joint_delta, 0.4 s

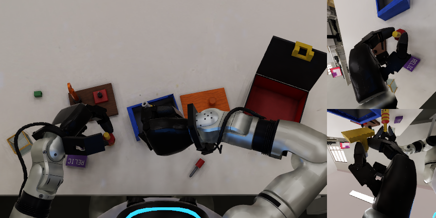R joints -62 -58 81 -25 -89 -13 -23, 263 6 105, 79 35 -51, -54 79 -30, 11, tips 6 76 128, 5 95 125, -40 44 61. L joints 9 40 -7 -30 16 24 -32, 236 122 47, -20 -62 -76, -96 27 4, 18, tips -2 -73 130, -2 -96 132, -41 -42 56. Camera 0 -15 874, 34 0 -94, -2 -100 -1

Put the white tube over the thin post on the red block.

R500500500500500500500489t500499500i500501500 L489515524487481518475509i500500500
